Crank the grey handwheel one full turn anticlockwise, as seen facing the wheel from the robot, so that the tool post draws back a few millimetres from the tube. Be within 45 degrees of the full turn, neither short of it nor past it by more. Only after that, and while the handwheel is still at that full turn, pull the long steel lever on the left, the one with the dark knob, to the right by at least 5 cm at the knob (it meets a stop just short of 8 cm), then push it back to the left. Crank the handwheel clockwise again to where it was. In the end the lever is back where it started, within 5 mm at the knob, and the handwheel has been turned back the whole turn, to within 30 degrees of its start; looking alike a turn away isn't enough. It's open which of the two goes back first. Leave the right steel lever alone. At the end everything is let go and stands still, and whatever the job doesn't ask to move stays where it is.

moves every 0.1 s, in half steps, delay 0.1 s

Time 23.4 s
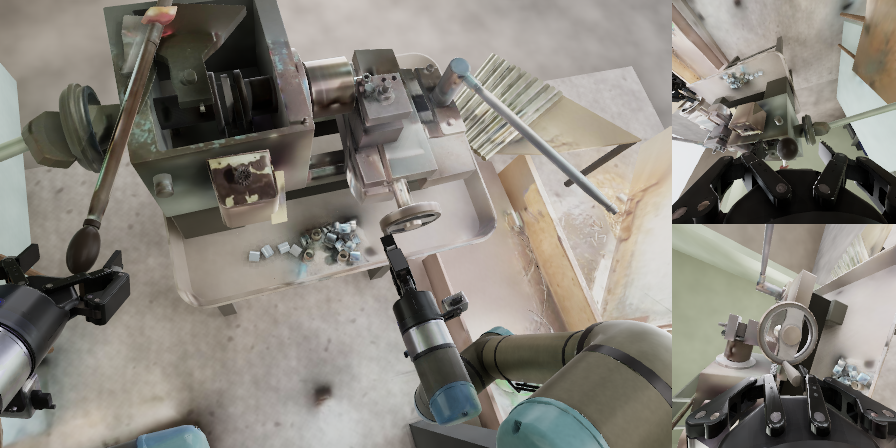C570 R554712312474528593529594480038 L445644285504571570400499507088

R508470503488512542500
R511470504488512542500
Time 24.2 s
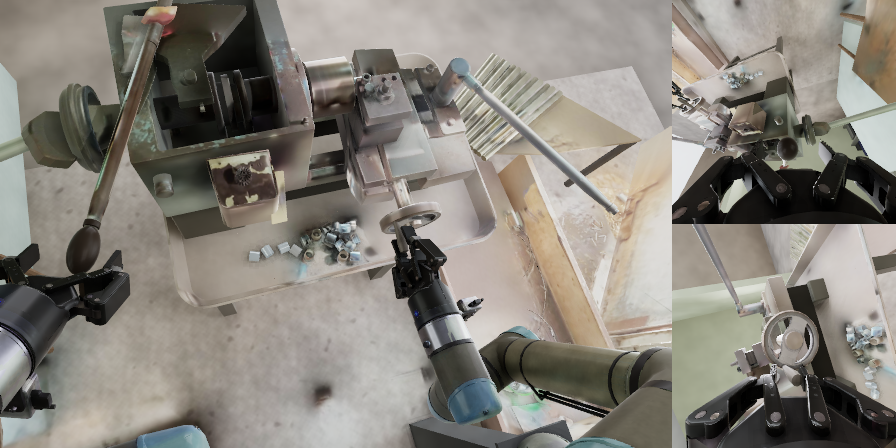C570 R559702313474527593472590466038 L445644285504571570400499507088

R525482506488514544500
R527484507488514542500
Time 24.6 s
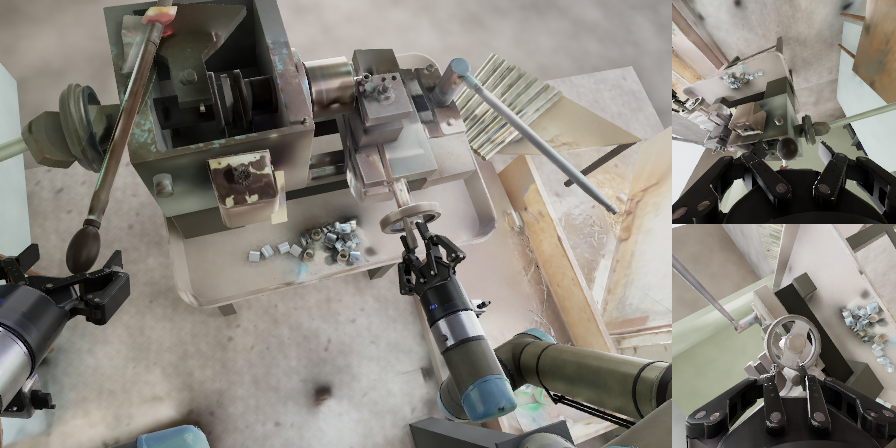C570 R563700315474528593446576462038 L445644285504571570400499507088

R528492509489514545500
R528496509490514543500
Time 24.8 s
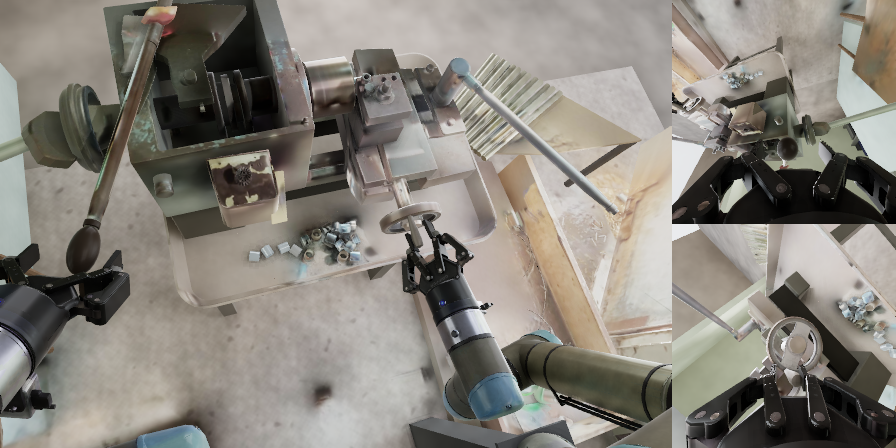C570 R565699315474528593435566462038 L445644285504571570400499507088

R529498507489512545500
R528502509488512542500
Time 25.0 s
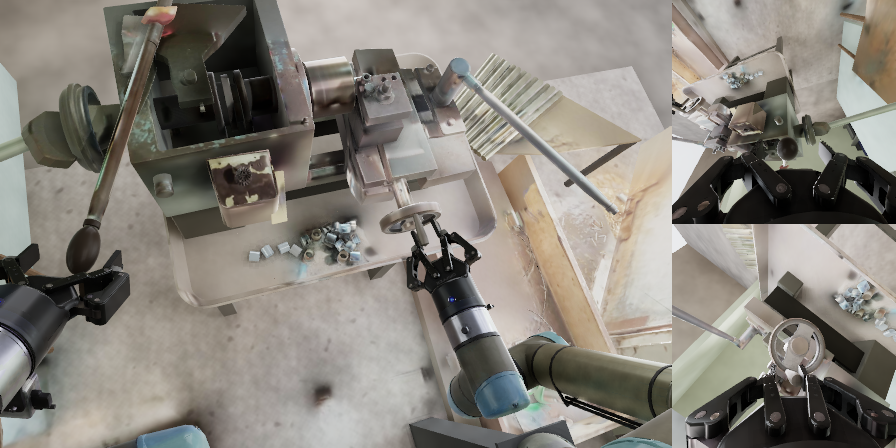C570 R568699316474527593425555463038 L445644285504571570400499507088

R531504508488512542500
R528506509488514542500
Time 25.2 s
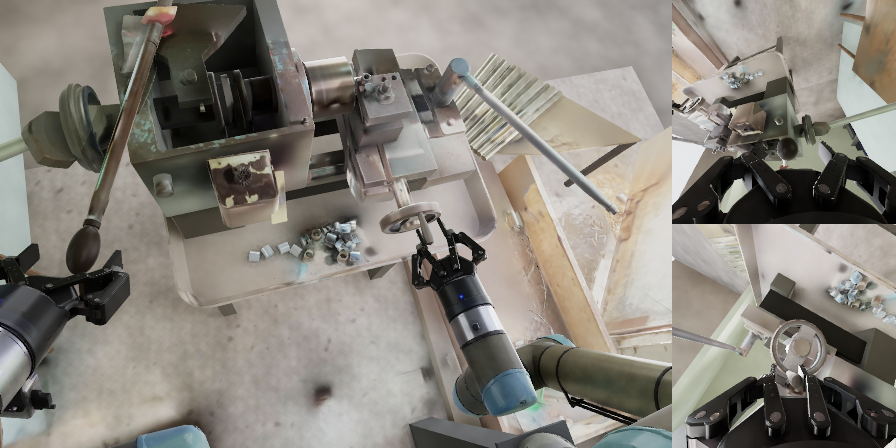C570 R571699317474528593417542464038 L445644285504571570400499507088

R529508507488514544500
R525512508488514544500
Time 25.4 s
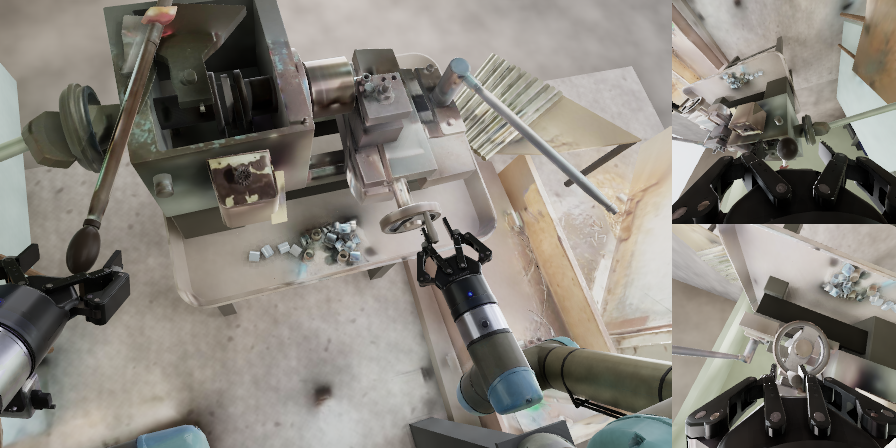C570 R573700318474528593410529466038 L445644285504571570400499507088

R525516508488512542500
R523518508488512542500
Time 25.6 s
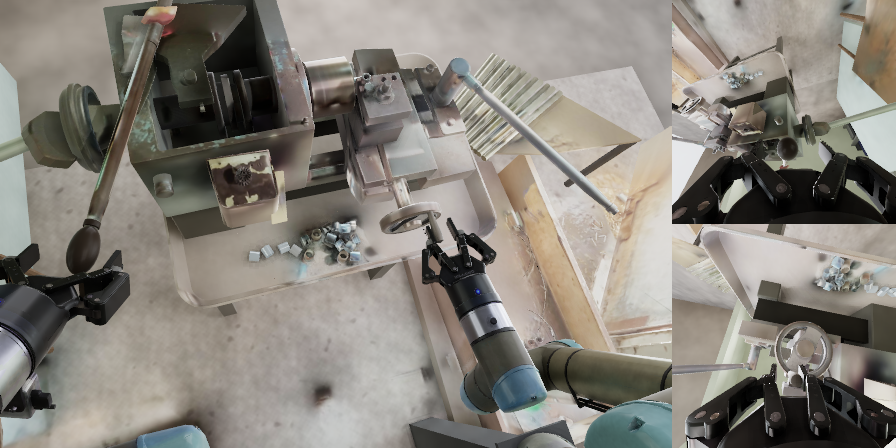C570 R575701318474528593406515469038 L445644285504571570400499507088

R523522508488514542500
R522524505488514544500
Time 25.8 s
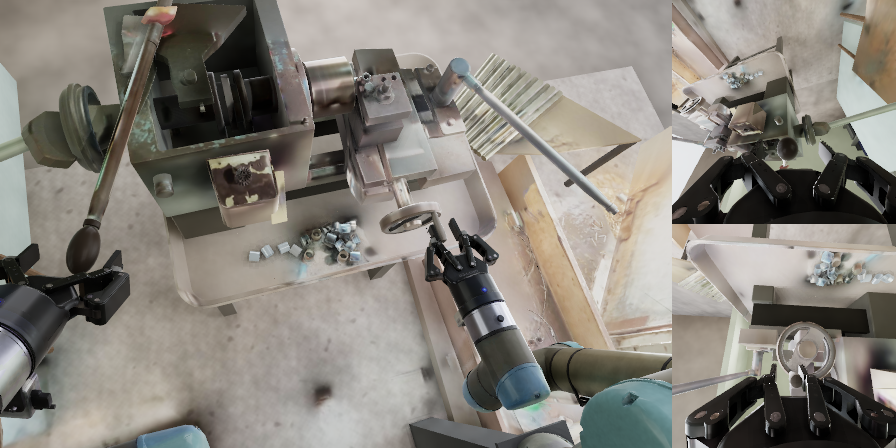C570 R578702319474528593404501473038 L445644285504571570400499507088

R519526506488514542500
R518526504488512542500
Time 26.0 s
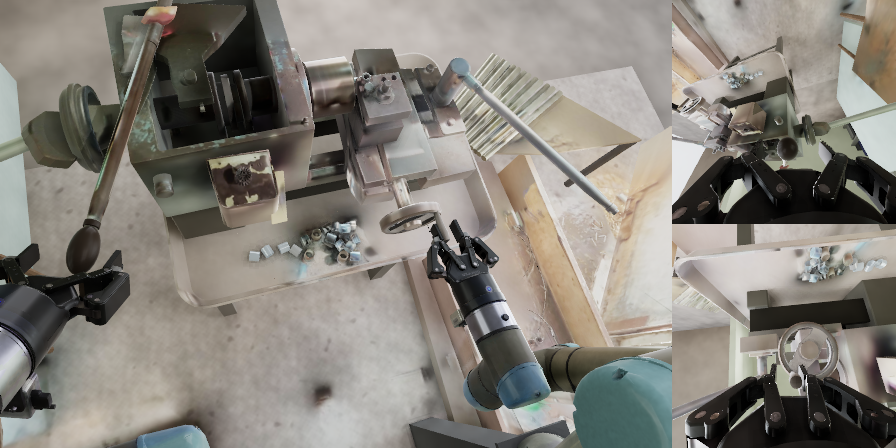C570 R579704319474527593404486477038 L445644285504571570400499507088

R513528504488512542500
R511530504488514544500
